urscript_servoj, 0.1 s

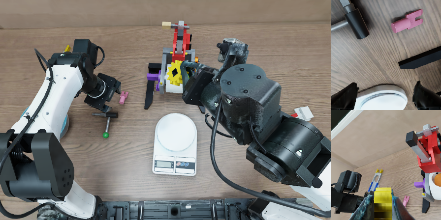R joints 45 69 78 -31 14 49, 304 -22 403, 83 45 -34, 14 -75 -65, 16. L joints -1 106 84 -64 14 -65, 355 201 129, 6 -24 -97, 88 -44 16, 52. Camera 65 26 792, 35 0 -94, -3 -100 -1
servoj([0.7812, 1.1964, 1.3541, -0.5338, 0.2522, 0.8546]) # right
rq_move(211) # right
servoj([-0.0207, 1.8519, 1.4595, -1.1213, 0.2502, -1.1263]) # left
rq_move(110) # left

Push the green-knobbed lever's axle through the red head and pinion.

rq_move(255) # right
servoj([-0.0264, 1.8903, 1.3754, -1.0557, 0.1320, -1.4035]) # left
rq_move(112) # left
